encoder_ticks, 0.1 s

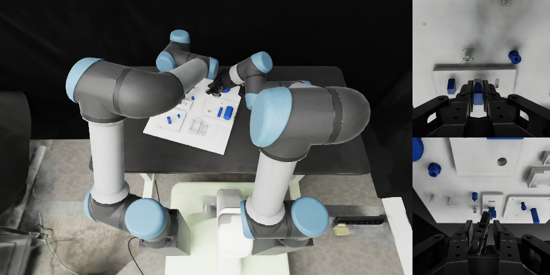R joints -180 -72 118 -151 -50 114, 552 44 147, 20 64 -74, -95 30 0, 27. L joints -199 -58 93 -109 -90 -1, 589 185 54, -25 9 -96, -31 -95 0, 11. Camera -144 47 1025, 46 2 -89, -1 -100 -2
5,1229,3386,327,1475,3340,27,-218,1386,3105,806,1021,2036,11

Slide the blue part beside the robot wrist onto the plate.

5,1229,3386,327,1475,3340,27,-214,1349,3074,868,1000,1952,0
